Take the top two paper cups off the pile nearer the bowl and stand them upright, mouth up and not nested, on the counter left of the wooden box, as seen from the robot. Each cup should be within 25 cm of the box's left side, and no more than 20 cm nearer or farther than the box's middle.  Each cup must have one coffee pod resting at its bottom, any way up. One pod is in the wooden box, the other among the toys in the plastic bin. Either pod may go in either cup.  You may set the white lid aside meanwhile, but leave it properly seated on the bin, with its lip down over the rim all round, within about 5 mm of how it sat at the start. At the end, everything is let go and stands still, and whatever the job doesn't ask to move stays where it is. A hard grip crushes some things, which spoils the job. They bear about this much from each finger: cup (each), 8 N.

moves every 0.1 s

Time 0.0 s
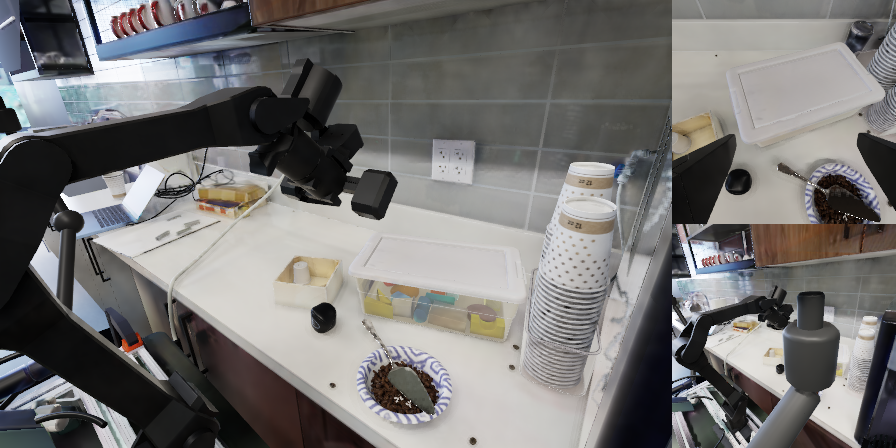C524 R507551381550567555575499434087

R501502501501501502460
R503504502501503505460
R506510504502506510471
R507513506503508514493
R510519509504512519506
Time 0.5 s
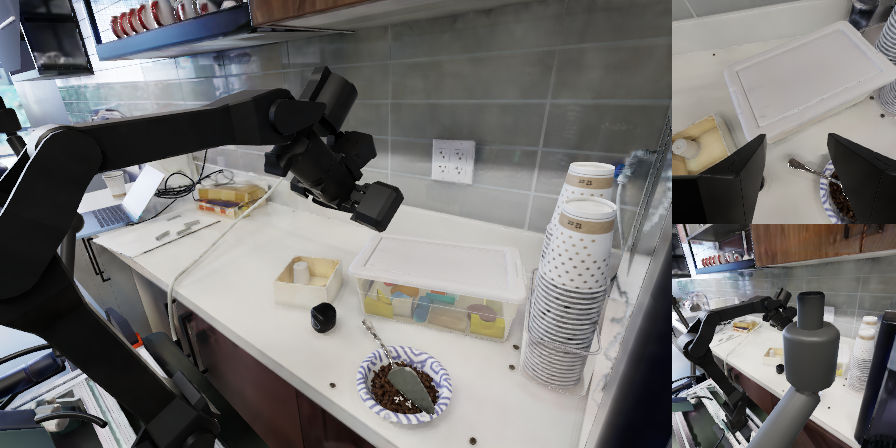C524 R509555383544573553567513427042

R512523511504515522500
R514526511504518525500
R515527512503520525500
R515528513501521524500
R515527513499522523500
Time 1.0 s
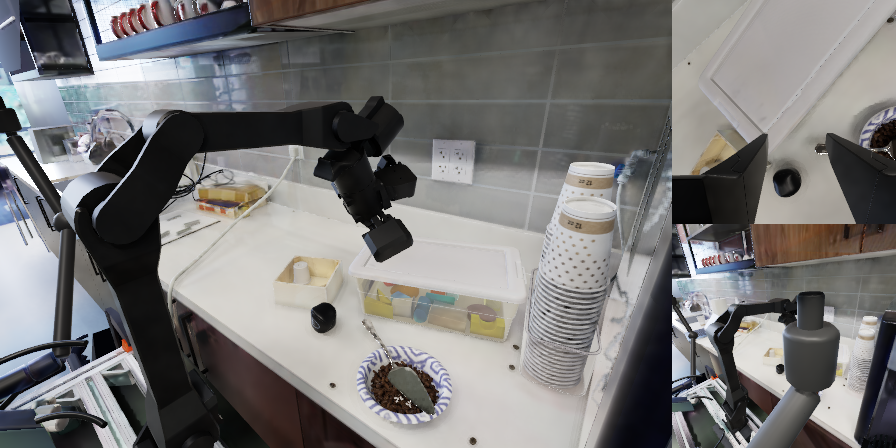C524 R516569388527586544528537411041

R516527512498523522500
R515528512497524521500
R515527511496524518500
R514524511495523516500
R512520509495519513500
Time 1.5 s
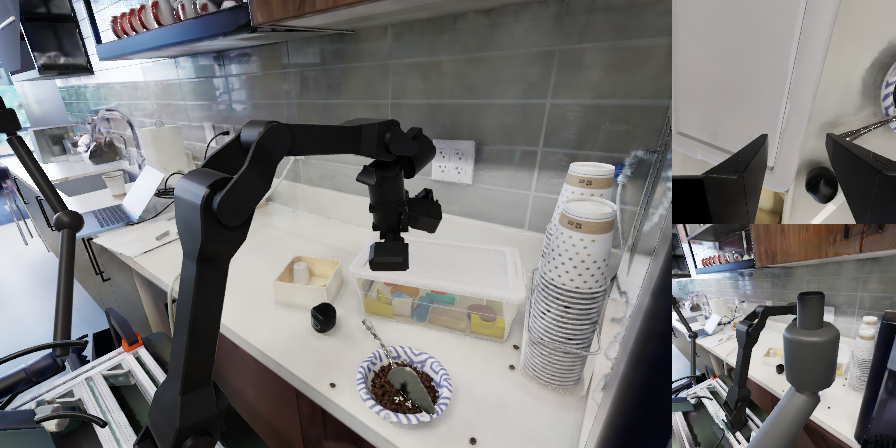C524 R523583394512595529478531408041

R510516507496516510500
R506510505497511506500
R505506503498507503500
R503503501499503501500
R501500501
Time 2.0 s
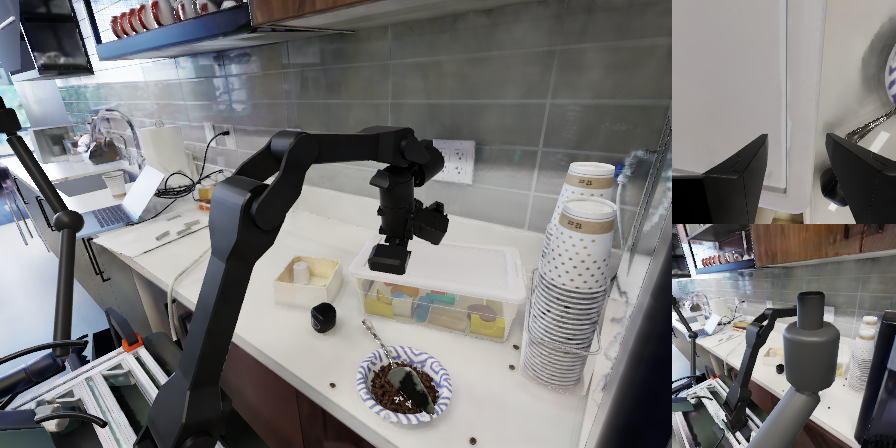C524 R525587396508597524463525410041

hold
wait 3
R501501500
R501503500
R500506500
R500506499
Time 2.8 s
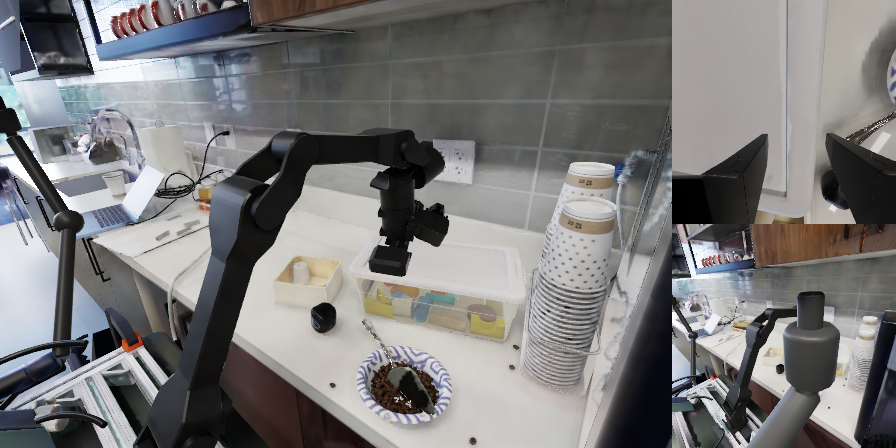C524 R525588396508597524463525410041

R500505499
R501504499
R501504500
R501505500
R500504499
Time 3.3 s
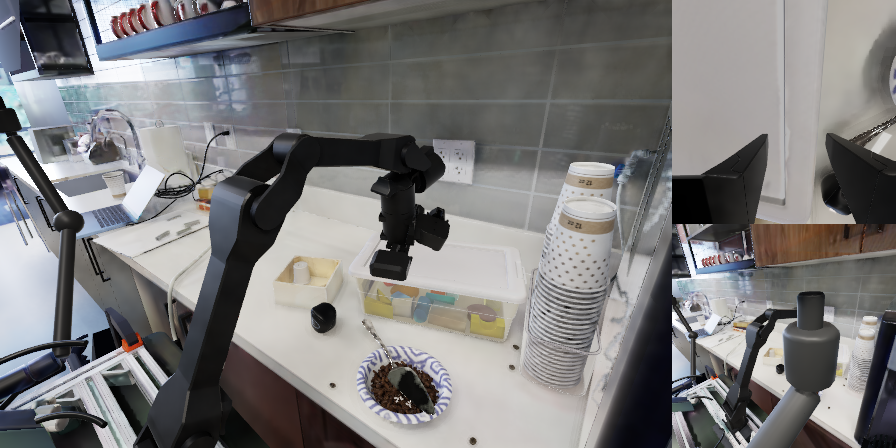C524 R525590396508597524463525411041

R500504500
R500505499
R500505500
R500505499
R501502500
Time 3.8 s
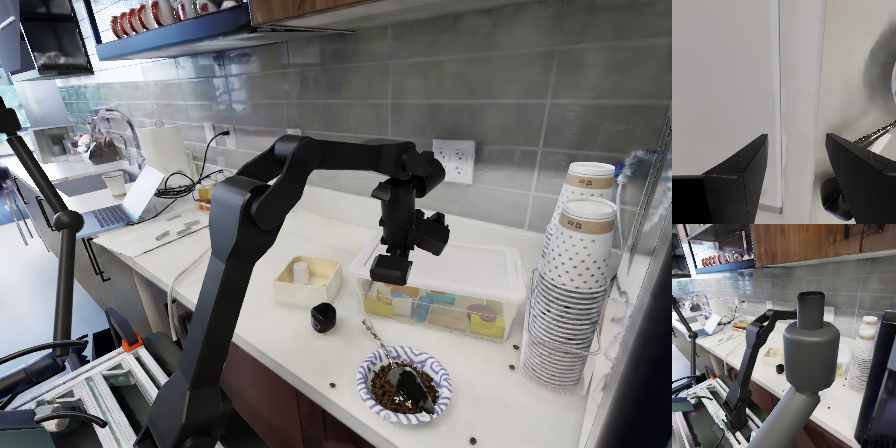C524 R526592396508597524463525411041

R500503500
R500504500
R500505499
R500505500
R500505500
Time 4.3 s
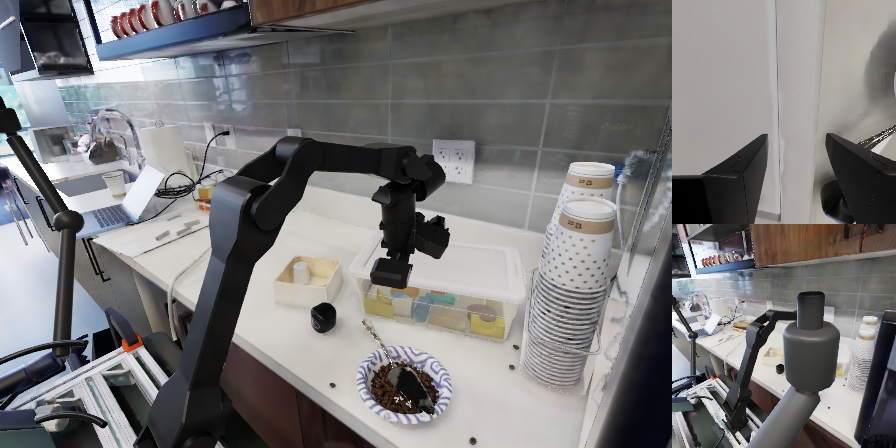C524 R526594396508597524463525411041

R500505500
R500504500
R500505500
R499505500
R500504500
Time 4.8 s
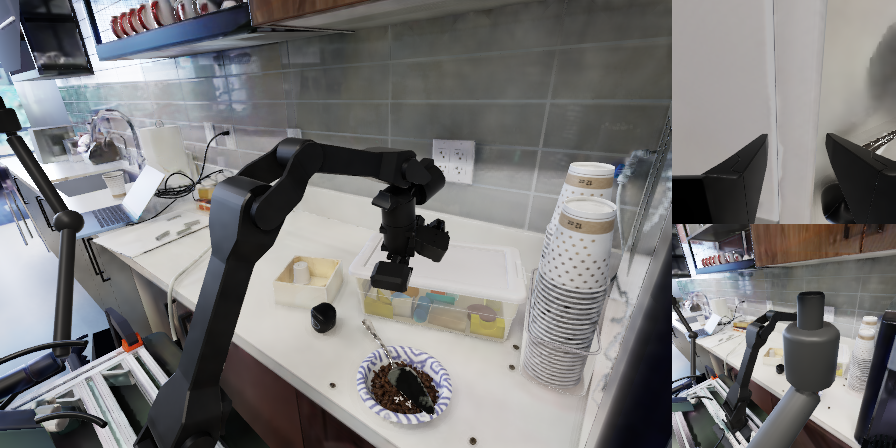C524 R526595396509597524463526411041

R500500500
R500500500
hold
hold
hold
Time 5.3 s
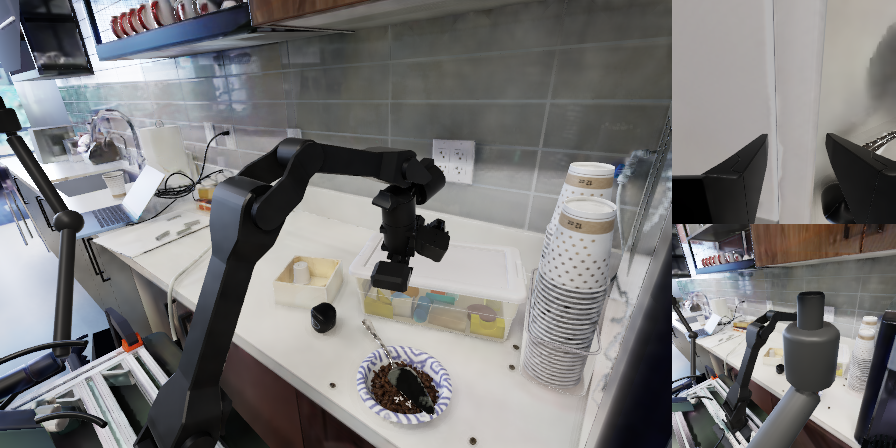C524 R526595396509597524463525411041

R500500500500500500460
R500500500500500500460
R499500500500500500473
R499502499500500500478
R499501499500500500478
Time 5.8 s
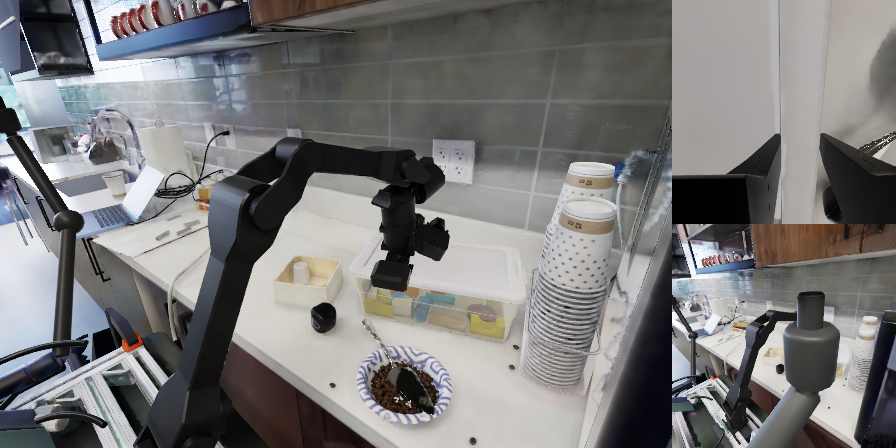C524 R526595396509596525463527411022

R499501499499500501478
hold
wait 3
R500500500
R500498501501500500490
R501494500502500499490
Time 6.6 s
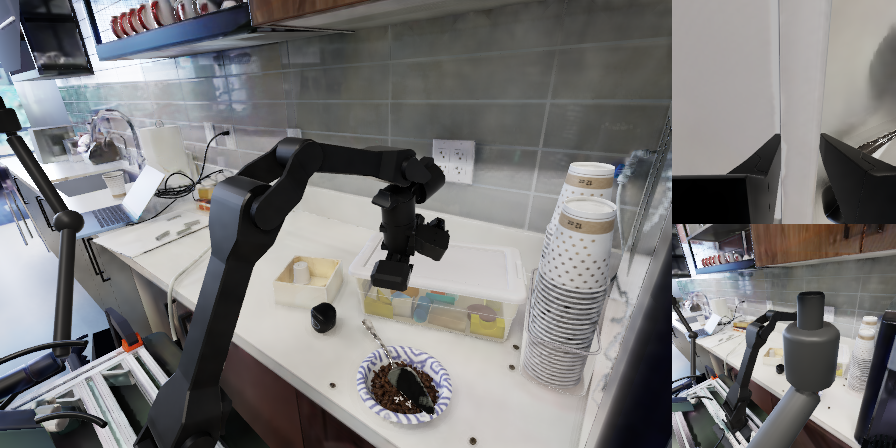C524 R526595396509597524463526411022

R499491500503500499490
R496485502505500498490
R494480505506499497490
R486478513506496497490
R478479521506494498490
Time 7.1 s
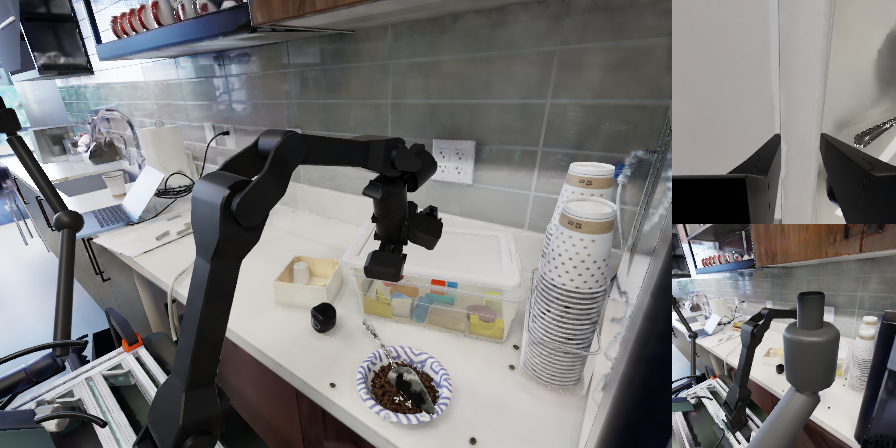C524 R522588399511594531467533412022

R468484529505492498490
R463488534504490499490
R456493541503487499490
R454495544503486499490
R452496545502486499490
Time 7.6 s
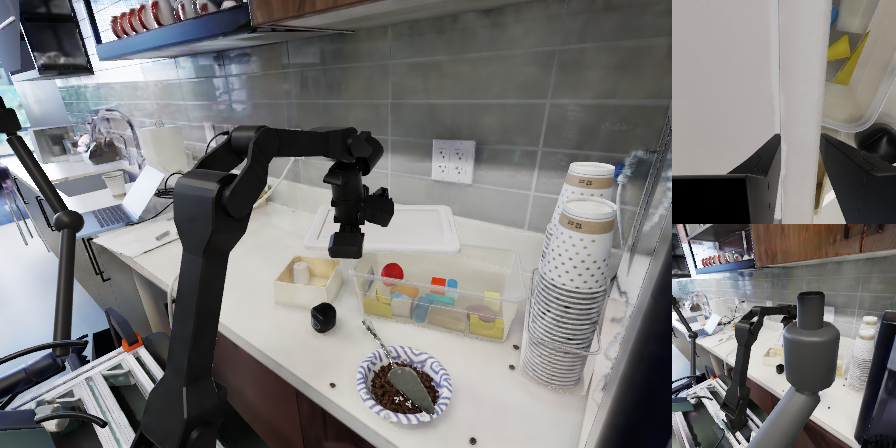C524 R501585417505593537486537408022

R452496545502486500490
R450497541502485500490
R448499538502484500490
R446501534502483500490
R443503531502482500490
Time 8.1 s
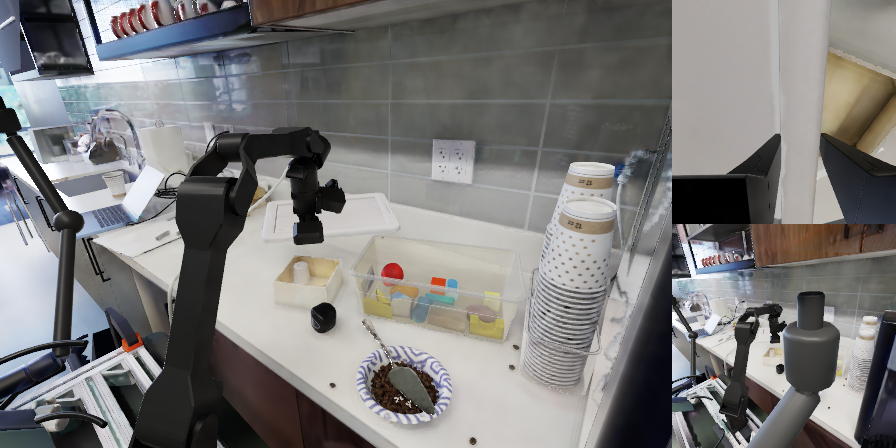C524 R475586437494592538511539408022

R441504527502482500490
R441506524502482500490
R444511520501483499490
R447515517500485499490
R454522514498490499490
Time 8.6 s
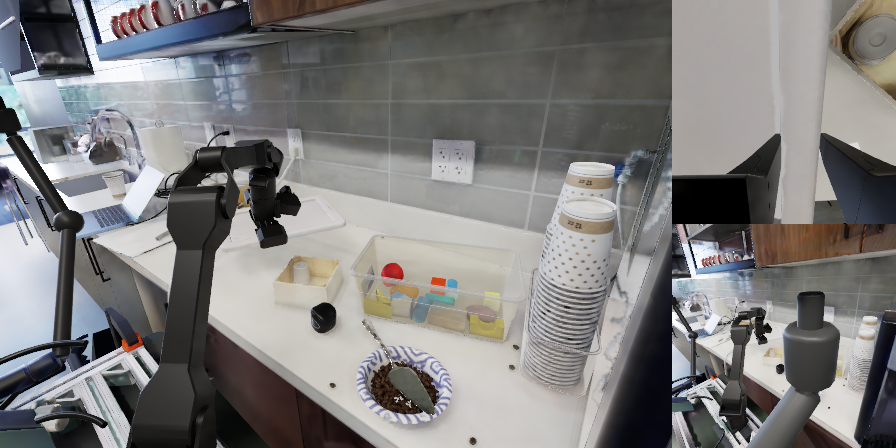C524 R447594447483592534536538415022

R459527511497493499490
R469533507497496498490
R476537504496498497490
R485536503495500497490
R489533502496500498490
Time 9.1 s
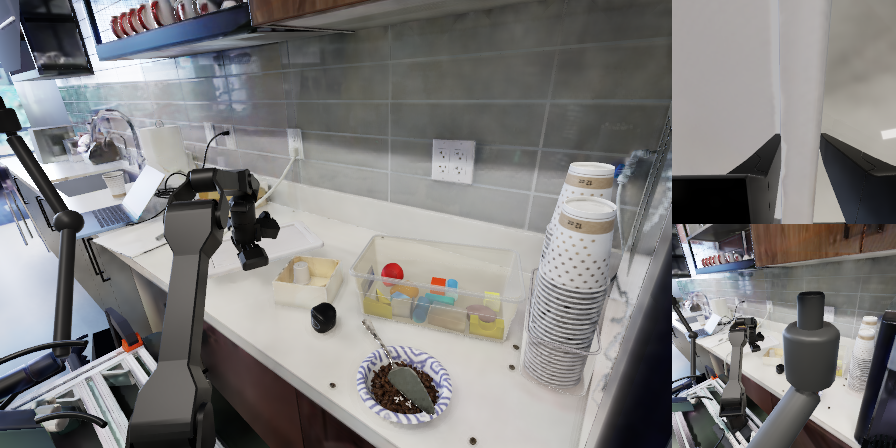C524 R434612448485596525542529414022

R495525503497500498490
R497520502498500498490
R499513502
R500508502499500499490
R500504502
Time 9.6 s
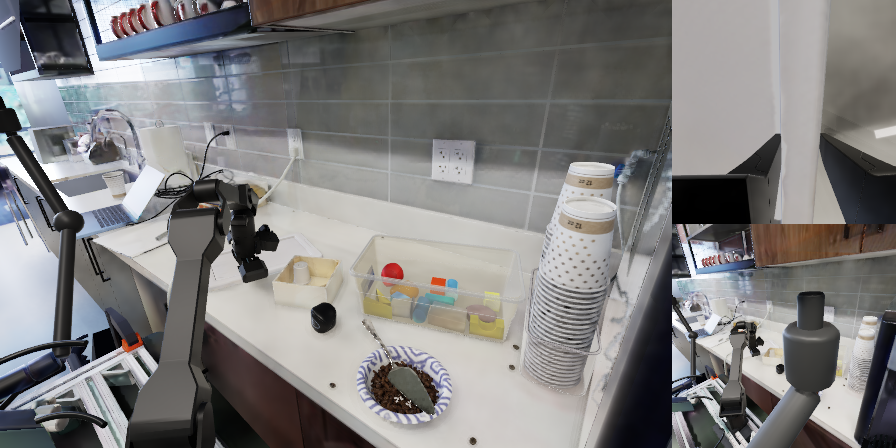C524 R434621449487597522543525413022

R500501502
hold
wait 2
R500498501
hold
R500499500500500500520
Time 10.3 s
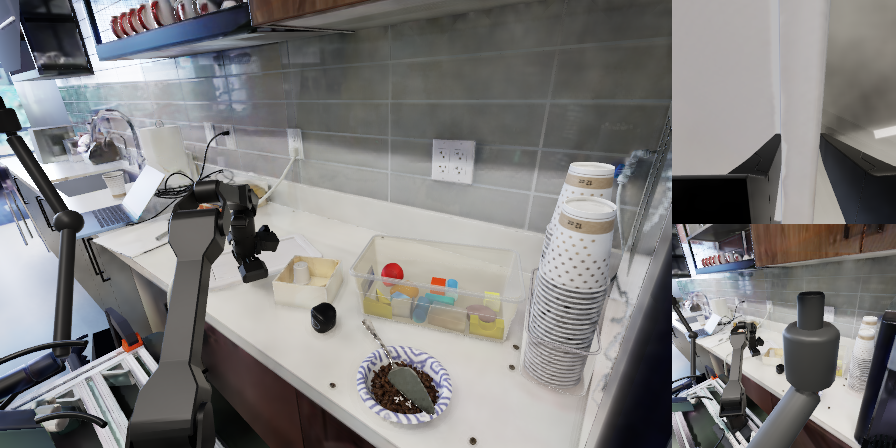C524 R434621449487597522543525413022

R500499500500500500520
R500500500500500500518
hold
hold
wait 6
R500497500
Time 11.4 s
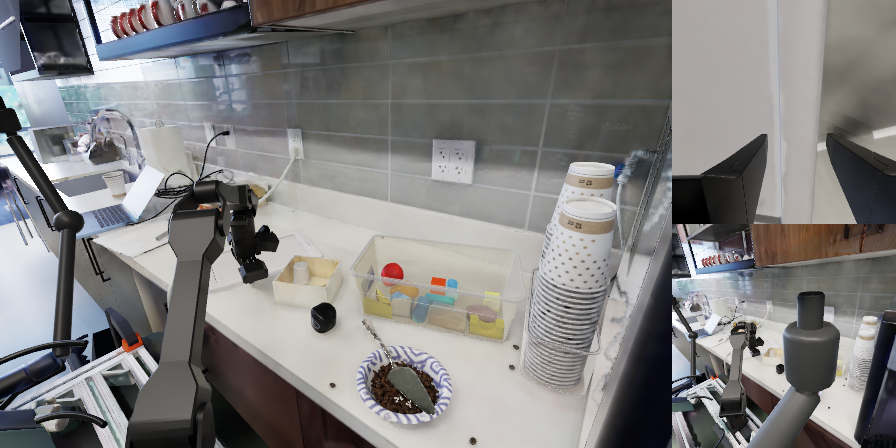C524 R434621449488597521543525413042

R500495500
R501486500502499501500
R502480498503499501500
R506471496506497501500
R510465495509495501500
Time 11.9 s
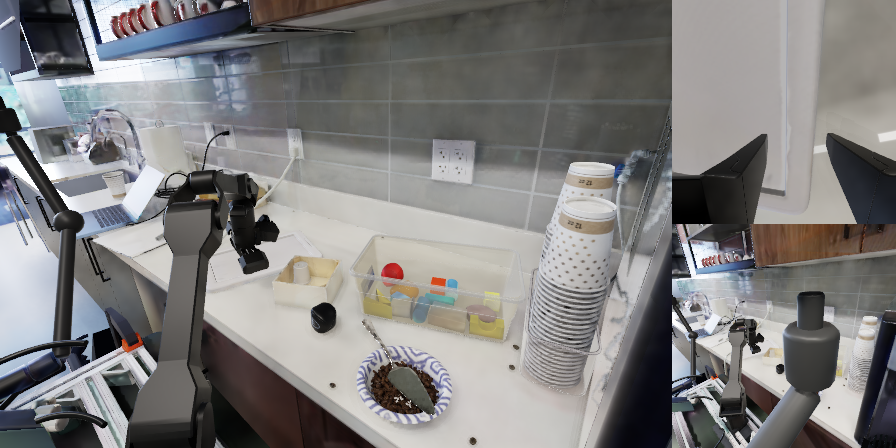C524 R435611448486595527545530416042

R521462494511492499518
R530461493511491497518
R543467492509490494508
R551471492508490492500
R558476491506490490500
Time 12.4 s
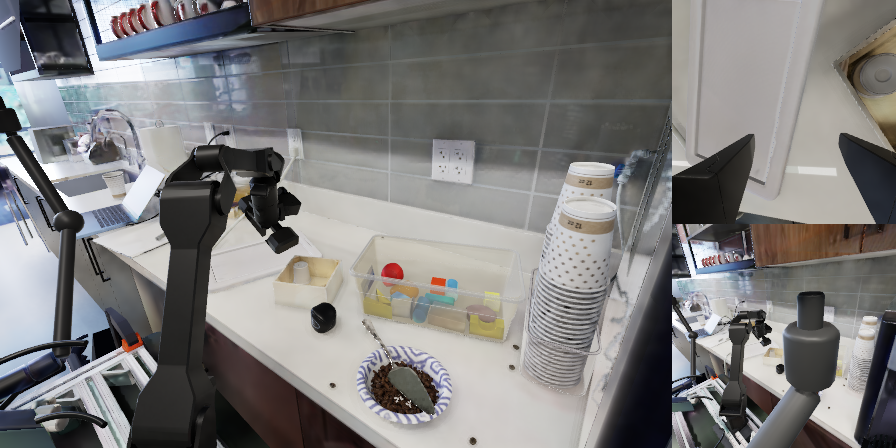C524 R455594445488591541560539430060

R559477490504489489500
R560481487502490488500
R559484484501490488500
R558491477499491489500
R557495473497491489500
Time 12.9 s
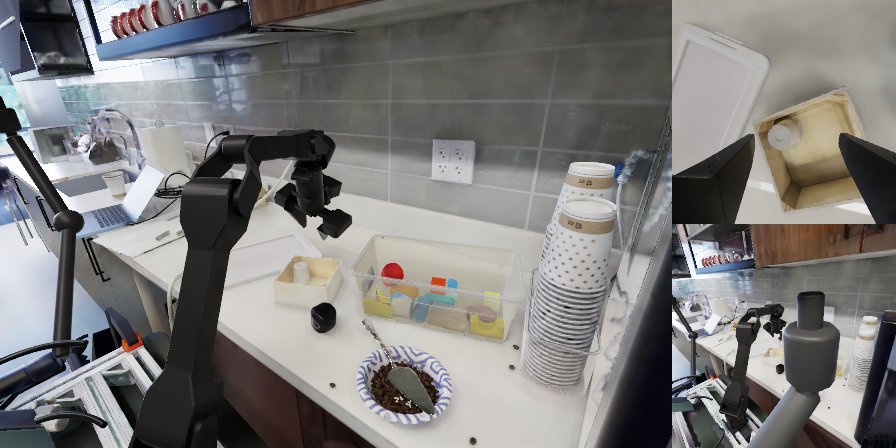C524 R485586436497591542578528444060

R556500468496492490500
R556503464495493490500
R555505463494492491500
R555505462494492492500
R553505463493492493500
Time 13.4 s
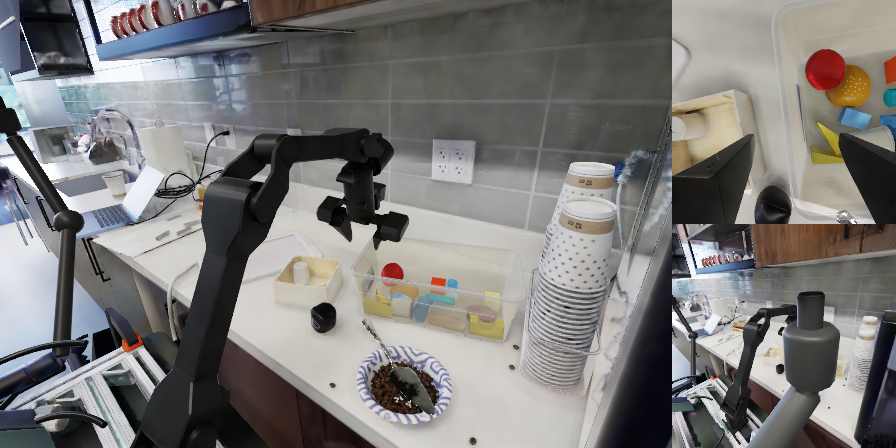C524 R513587418506594534588511453060

R552504465493493493500
R543503471494494495500
R535503476496494497500
R523503484497496498500
R515502490498497498500
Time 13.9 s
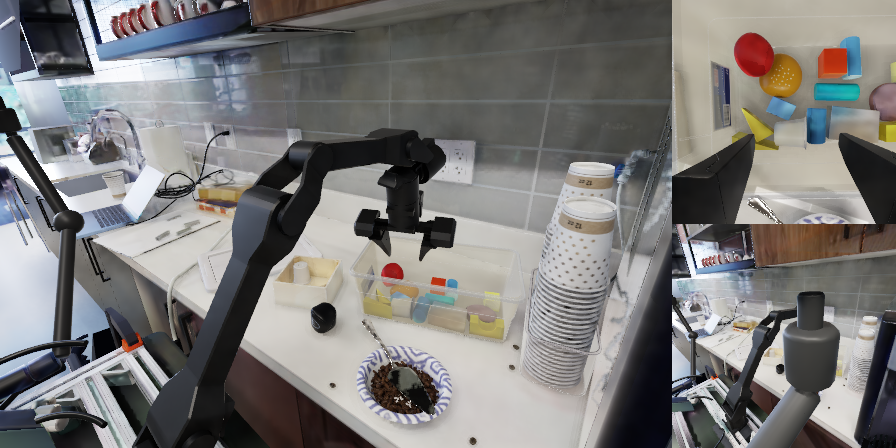C524 R531589405509596527592502461060

R506501496
R502500499
R500501500
hold
hold
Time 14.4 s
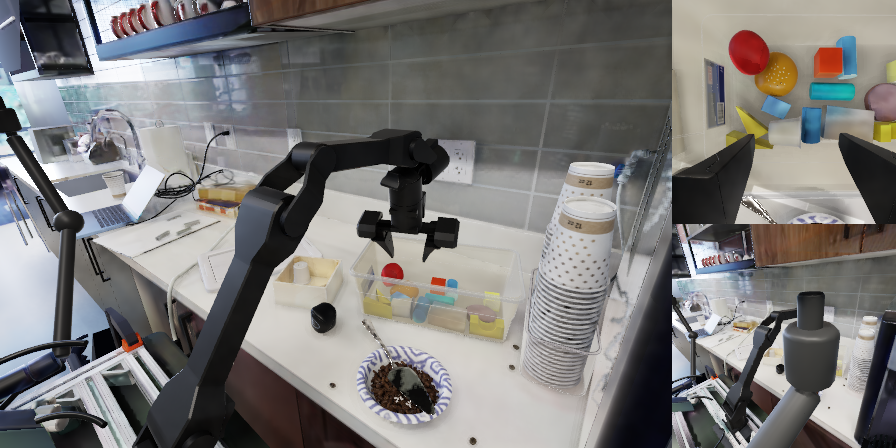C524 R532589405510596527593501462060

hold
hold
R499504500499500501500
R499507500498501501500
R498515501495500502500
R497522501492500503500
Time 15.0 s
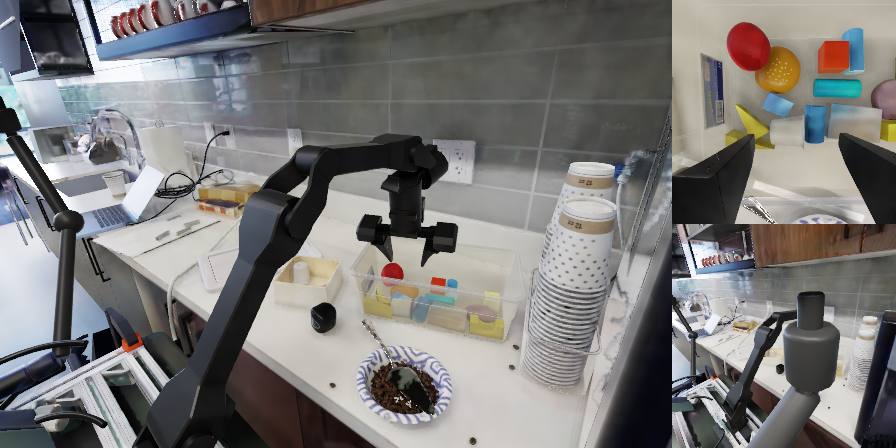C524 R531593405507597523593502462060

R497528501491500504500
R497532500490500504500
R497531500491500503500
R497529499491500503500
R498524498494501503500
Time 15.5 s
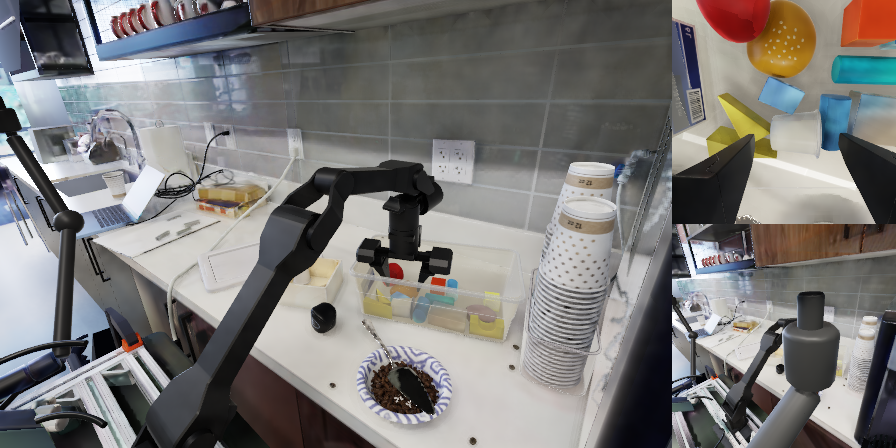C524 R529608404501600507593502462060

R500519498495501502500
R500516499497500501500
R500513500
R499509500
R500507500
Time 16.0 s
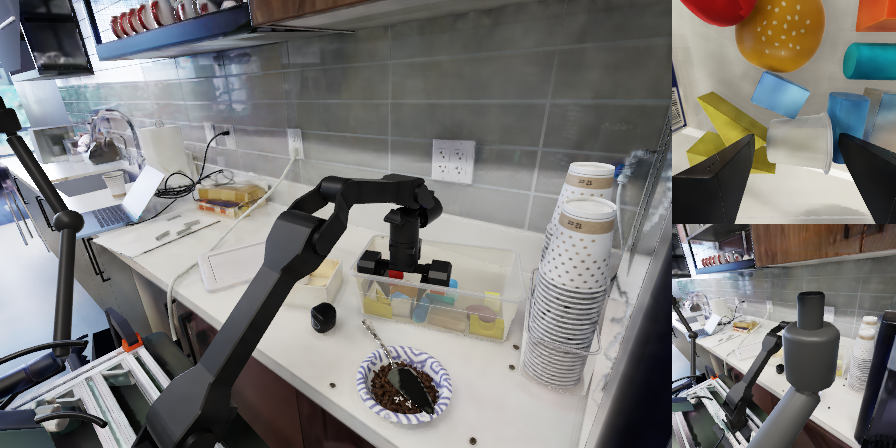C524 R529614404500600504592502462060

R500505500
R500505500
R499504500
R499504499
R499504500
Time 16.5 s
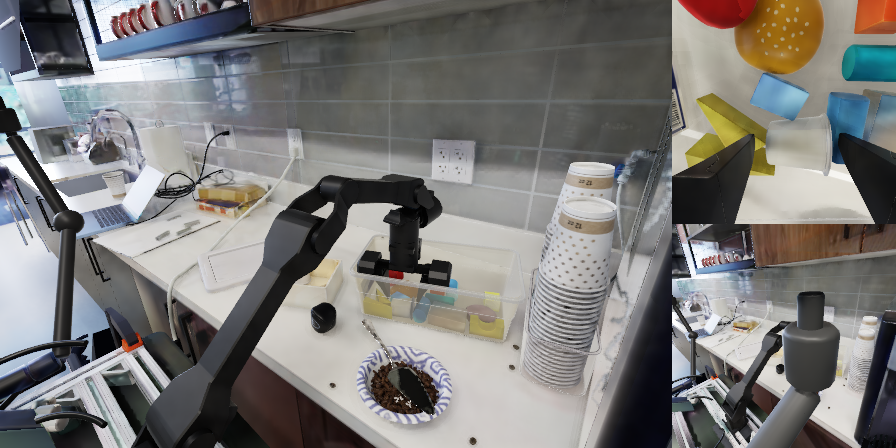C524 R529614404501600504592501462060

R499504500
R499504500
R499504499
R499504499
R499504499
R499503500499500501470
R499503500499500501470
R499503500499500500485
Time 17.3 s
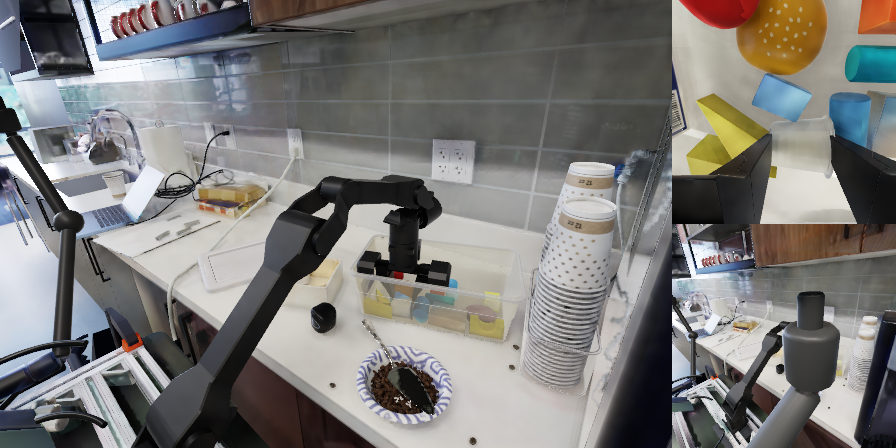C524 R529614404500600504592502462035

R500502499499500500495
R500502499500500501495
R500501499500500500495
R500502499499500500504
hold
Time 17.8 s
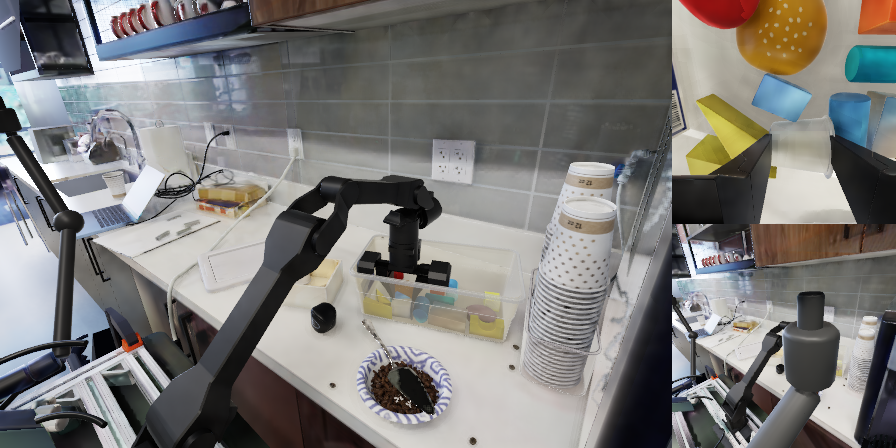C524 R529614404500600504592502462035

hold
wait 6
R499500500
R500498500501501500500
R500493501
R500488501502500499500
